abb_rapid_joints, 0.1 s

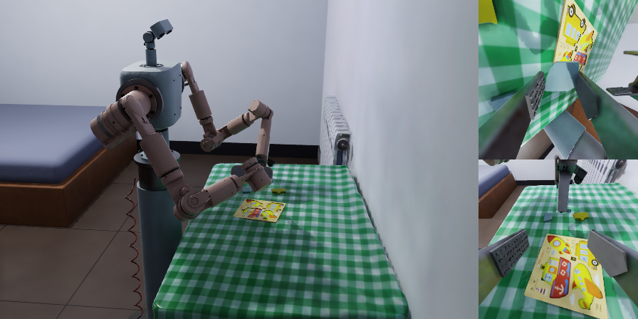R joints -55 70 48 -90 82 67 -53, 393 -8 126, -1 83 -55, 100 0 -2, 81. L joints -110 -92 109 -104 -49 104 -42, 401 138 76, -7 -69 -72, 6 -72 69, 41. Camera 518 -1776 869, -10 93 -34, 99 10 0
T_ROB_R: MoveAbsJ [-54.9,69.9,48.3,-89.7,82.0,67.3,-53.4], vmax, fine, tool0;
T_ROB_R: g_MoveTo 81.3;
T_ROB_L: MoveAbsJ [-109.7,-92.0,109.1,-104.3,-48.9,103.8,-41.6], vmax, fine, tool0;
T_ROB_L: g_MoveTo 41.0;

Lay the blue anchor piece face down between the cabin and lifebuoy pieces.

T_ROB_R: MoveAbsJ [-49.5,70.1,45.6,-92.6,76.6,72.0,-44.6], vmax, fine, tool0;
T_ROB_R: g_MoveTo 82.0;
T_ROB_L: MoveAbsJ [-112.5,-92.4,115.6,-104.8,-42.4,107.7,-46.8], vmax, fine, tool0;
T_ROB_L: g_MoveTo 37.4;
